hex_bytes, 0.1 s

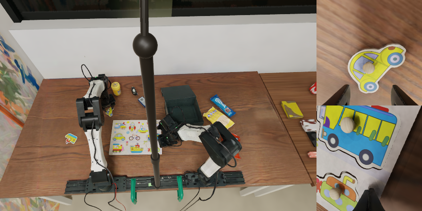R 18 978 406, -42 90 8, 86 38 33, 0. L -310 957 629, -1 100 -3, 86 2 51, 40. Camera 997, 0 82 57, 100 0 0

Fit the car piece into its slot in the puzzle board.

800800800800800800FFF8017D78378137EC7BC8FD
